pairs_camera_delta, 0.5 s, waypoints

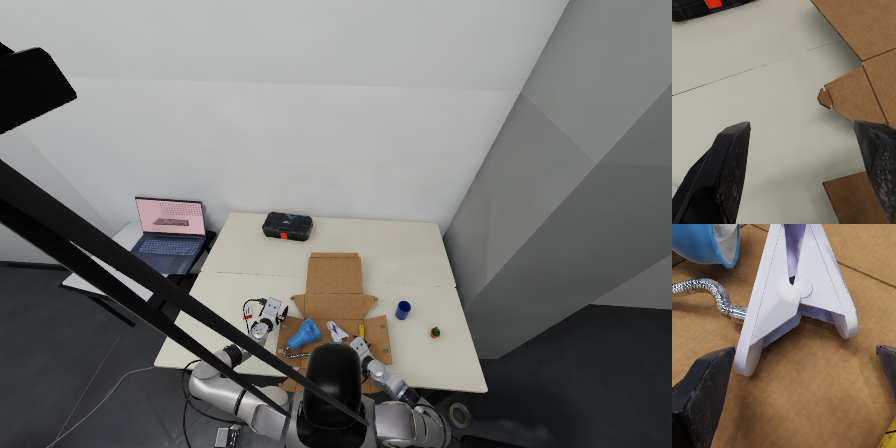R 41 458 957, -60 -17 78, 76 -44 48, 82. L -220 313 981, 22 -33 92, 93 36 -9, 58. Camera 1034, 0 -69 -72

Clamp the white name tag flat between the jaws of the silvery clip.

R: position x=+0 y=+0 z=+0 rotation rx=+0.0 ry=-0.1 rz=+0.0 grip=+1 | L: position x=-138 y=+55 z=+16 rotation rx=-2.1 ry=-13.8 rz=-29.0 grip=-1
